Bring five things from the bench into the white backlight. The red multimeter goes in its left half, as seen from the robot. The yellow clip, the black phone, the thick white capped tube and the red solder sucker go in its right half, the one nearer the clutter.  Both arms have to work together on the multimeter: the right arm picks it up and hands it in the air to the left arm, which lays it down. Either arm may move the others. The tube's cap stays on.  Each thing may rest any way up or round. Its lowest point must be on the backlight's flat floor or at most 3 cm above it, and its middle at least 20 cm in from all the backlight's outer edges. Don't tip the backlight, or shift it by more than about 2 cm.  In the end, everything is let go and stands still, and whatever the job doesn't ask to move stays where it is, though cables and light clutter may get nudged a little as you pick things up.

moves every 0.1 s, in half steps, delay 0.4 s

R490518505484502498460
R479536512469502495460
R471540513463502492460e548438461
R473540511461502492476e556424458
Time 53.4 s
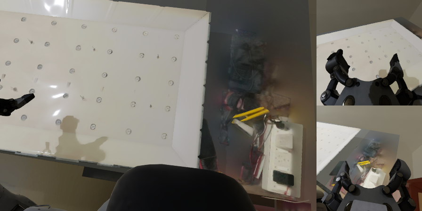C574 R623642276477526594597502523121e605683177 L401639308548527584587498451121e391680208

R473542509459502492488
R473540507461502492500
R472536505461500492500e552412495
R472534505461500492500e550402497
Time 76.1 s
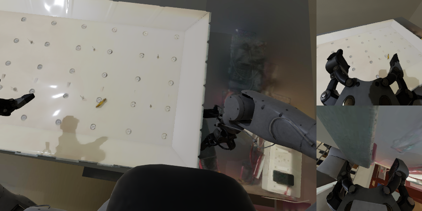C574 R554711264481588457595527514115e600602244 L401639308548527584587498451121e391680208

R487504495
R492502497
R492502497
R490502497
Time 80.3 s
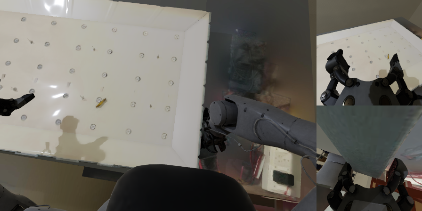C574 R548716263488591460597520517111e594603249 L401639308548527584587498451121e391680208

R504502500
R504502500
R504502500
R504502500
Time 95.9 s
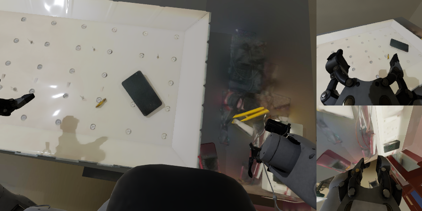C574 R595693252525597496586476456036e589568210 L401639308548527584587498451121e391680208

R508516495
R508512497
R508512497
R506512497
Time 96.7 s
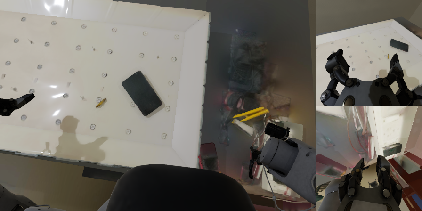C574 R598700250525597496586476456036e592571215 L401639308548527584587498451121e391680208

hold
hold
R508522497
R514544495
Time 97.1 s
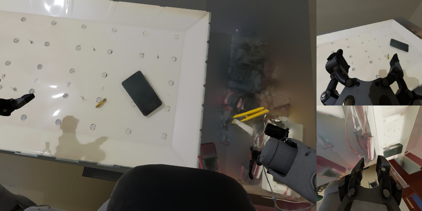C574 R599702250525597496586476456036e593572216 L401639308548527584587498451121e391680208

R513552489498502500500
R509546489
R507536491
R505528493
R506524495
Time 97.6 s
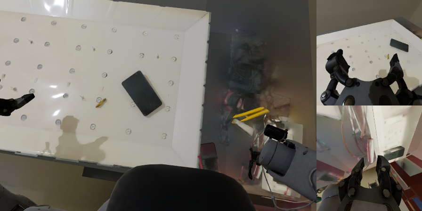C574 R601708250526597496586476456036e596575220 L401639308548527584587498451121e391680208

R504520496e517518506
R504512496e514512501
R502510498
R502510502
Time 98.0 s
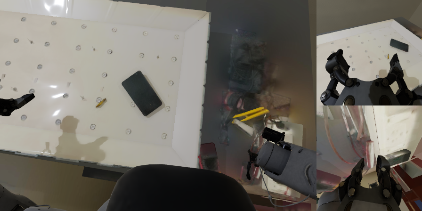C574 R602714249525597496586475455036e599580224 L401639308548527584587498451121e391680208

R502510500
R502510500
R502512500
R500508500
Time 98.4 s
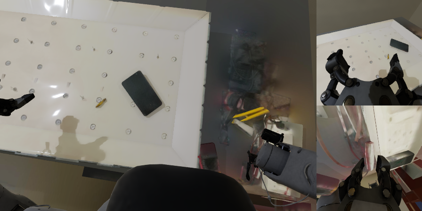C574 R603717248525597495586475455036e601582225 L401639308548527584587498451121e391680208

hold
hold
R500500502500500502464
R500500502500500500464
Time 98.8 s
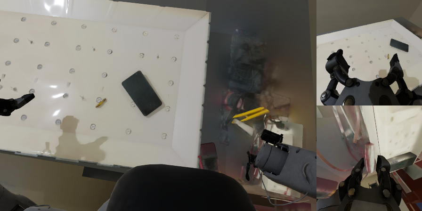C574 R603719248525597495586475455036e601584226 L401639308548527584587498451121e391680208

R502500502500502500473
R502500500500502500473
R502500500500500500473
hold
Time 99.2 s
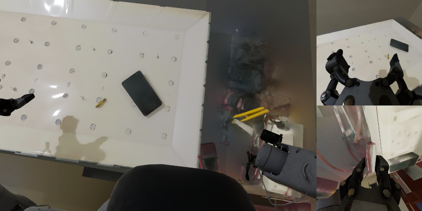C574 R603719248525597495586476455028e601584226 L401639308548527584587498451121e391680208

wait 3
R500470502
R498440502
R492424521
R483420534
R479420546
R475420553e469468469
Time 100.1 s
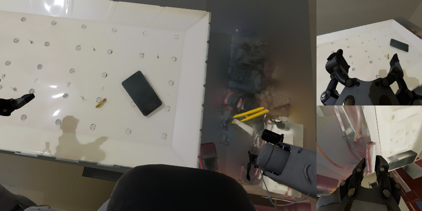C574 R603714248524597494586476455027e599580223 L401639308548527584587498451121e391680208

R486452536e484484482
R496484517
hold
hold
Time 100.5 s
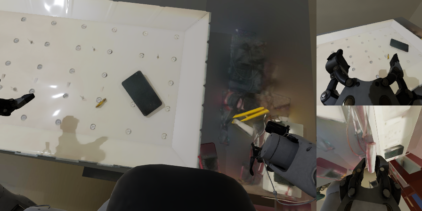C574 R598698255524597494586476455027e594573217 L401639308548527584587498451121e391680208

R479462506
R459426514
R448410527
R445412528
R437420531
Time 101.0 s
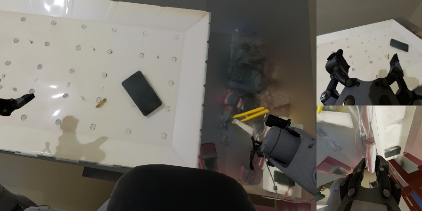C574 R596694256524597494586476455027e590570213 L401639308548527584587498451121e391680208

R429428533e428474485
R431446531504490500490e431478493
R439460528504484500490
R442470522502484502490
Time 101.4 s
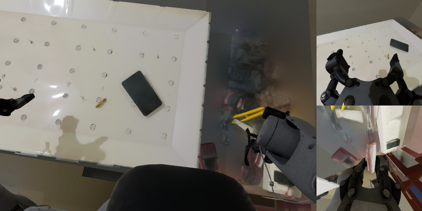C574 R584677261524597494586476455027e581564207 L401639308548527584587498451121e391680208

R438480524502482502490
R432486525502480504490
R434490521500480504490
R434494523500480504490e468500517
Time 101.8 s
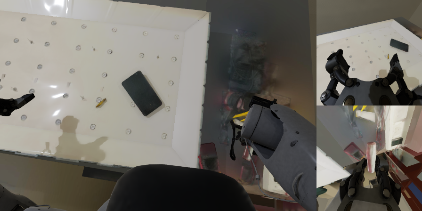C574 R571668266523597497590478461027e572561206 L401639308548527584587498451121e391680208

R432500523500480504490e466502524
R436502521500482502490
R434504521498482504490
R430504523498482504490
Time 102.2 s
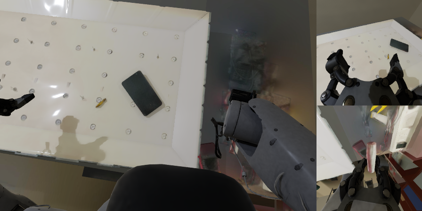C574 R558666271520598502595481474027e568561209 L401639308548527584587498451121e391680208

R434506521500484504490
R432506521500482504490
R430504523500482504490
R432504521500482502490
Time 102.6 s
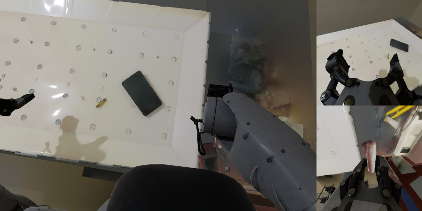C574 R545666276517598504598483486027e562562213 L401639308548527584587498451121e391680208

R434506521500482502490
R432506521500480504490e486516536
R434506521500482504490e490518537
R432506519498484504490
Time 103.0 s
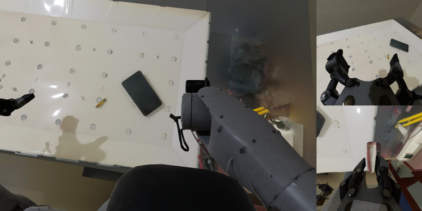C574 R532667280514599507599486498027e558564219 L401639308548527584587498451121e391680208

R430506521500482504490
R432504521500482504490
R432504519500482504490e484524538
R430506523500482504490e486530544
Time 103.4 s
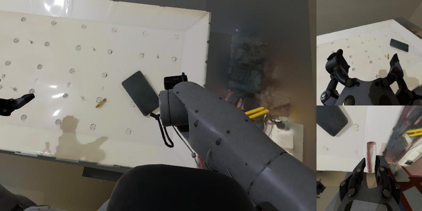C574 R519668285511599509599488510027e554567225 L401639308548527584587498451121e391680208

R429508517498482504490
R432506519498482504490
R430506521500482504490
R432506521500484504490e482536540
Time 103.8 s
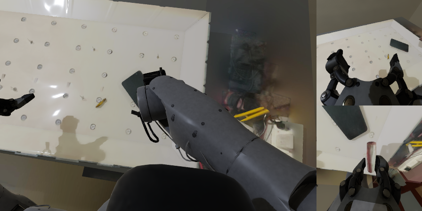C574 R505669290507599511597491523027e549571231 L401639308548527584587498451121e391680208

R431506517500482504490e484542544
R425506518499482506490
R429506517498482504490
R432510519500484504490
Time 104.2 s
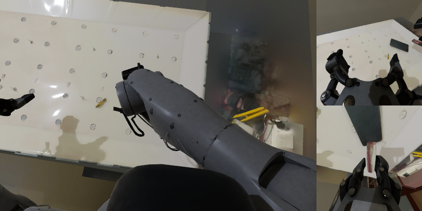C574 R492669295504599512593492535027e543577238 L401639308548527584587498451121e391680208

R430514521500484504490e469556535
R434514519500484504490e474560537
R437534514497482508490
R451548513499478506490
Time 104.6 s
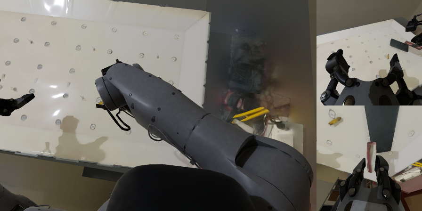C574 R478670299498599512589496546027e538585244 L401639308548527584587498451121e391680208

R465548512498482502490
R479532508498490502490
R482530498496494504490
R492530501500494502490
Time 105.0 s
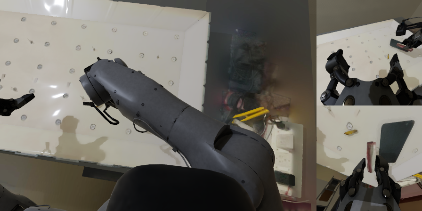C574 R467676304494599513581498558027e533595249 L401639308548527584587498451121e391680208

R492528499
R496522498498496502490
R496518500e509522513
R498514502e511522513
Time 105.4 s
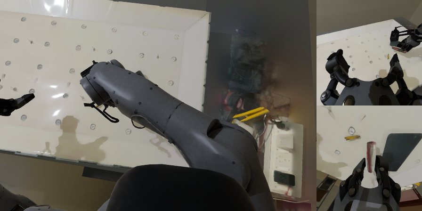C574 R464682305492599512578499563027e532603253 L401639308548527584587498451121e391680208

R496512496498498502490
R496512498
R496512500
R498512500
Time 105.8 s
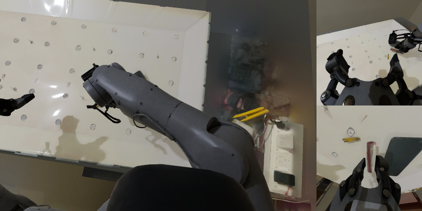C574 R464686306491599512576499565027e532606255 L401639308548527584587498451121e391680208

R498508500500498500490e509518509
R500504500e509516509
R495502494
hold
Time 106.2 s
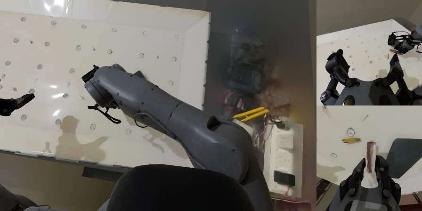C574 R463688306491599511576500565027e533608256 L401639308548527584587498451121e391680208

hold
hold
R500498500500500500522
R500500500500500500522
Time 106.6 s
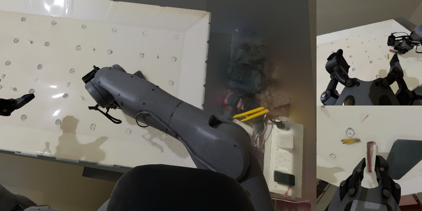C574 R463689306491599511575499566027e534610257 L401639308548527584587498451121e391680208

R500500500500500500519
hold
hold
hold
hold
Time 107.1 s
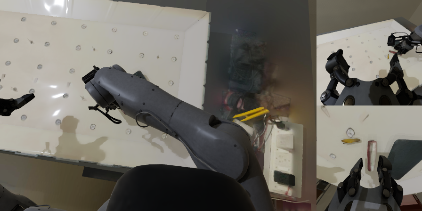C574 R463689306491599511575499566047e534610257 L401639308548527584587498451121e391680208

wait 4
R509458493502496500500
R519414488506494499500
R546406493510492499493
R568420495510492497493
R579452502508494497495
R577474506506494497500
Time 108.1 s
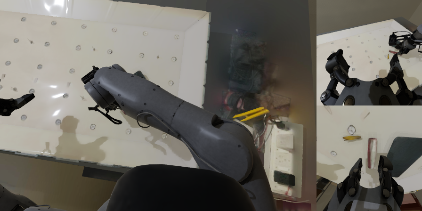C574 R465681304491599513574498568048e538605256 L401639308548527584587498451121e391680208

R575490506504496498500
R575492506506496499500
R577494506506496499500
R575496506504496498500e556474480
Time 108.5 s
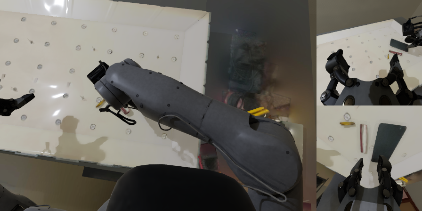C574 R479671304492598517570493571042e551595254 L401639308548527584587498451121e391680208

R575496506504496498500e554476478
R577494506506496497500
R575494506
R575496506504498500500
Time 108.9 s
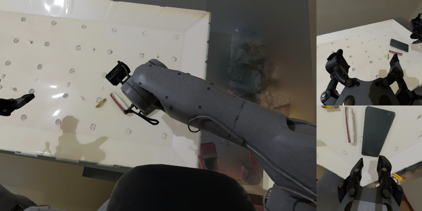C574 R493670305492598520567491573042e564590252 L401639308548527584587498451121e391680208

R575496506506496499500
R575496504504496498500
R573494505504496498500
R575494504504496500500
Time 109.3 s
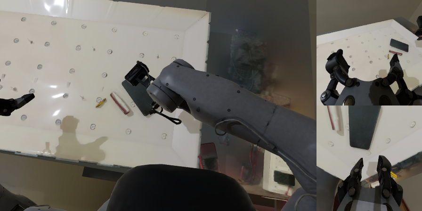C574 R508669306492597523565487575042e575587248 L401639308548527584587498451121e391680208

R573496505504498500500
R575496504504498500500
R575496504506496499500
R573496505506498499500
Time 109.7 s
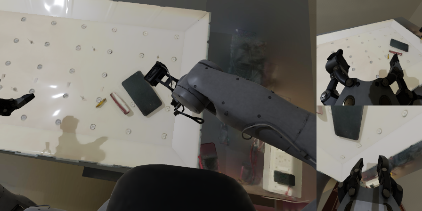C574 R522668307493596526561484577042e585587242 L401639308548527584587498451121e391680208

R573496503504498498500
R575496504504496498500
R573496505504496500500
R572500501504498500500
